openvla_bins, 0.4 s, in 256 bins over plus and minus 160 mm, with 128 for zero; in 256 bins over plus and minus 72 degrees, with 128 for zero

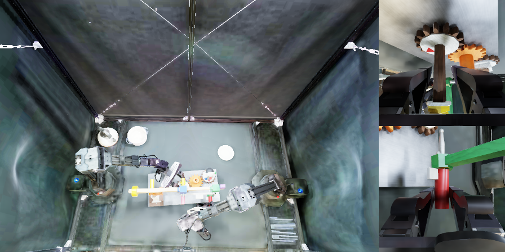R 110 412 1125, 66 -16 73, 66 -33 -67, 19. L -35 319 1166, 61 62 49, 48 -78 40, 30. Camera 1256, 2 -45 -90

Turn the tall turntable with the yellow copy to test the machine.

128 128 128 128 128 128 0 128 130 127 128 129 129 0
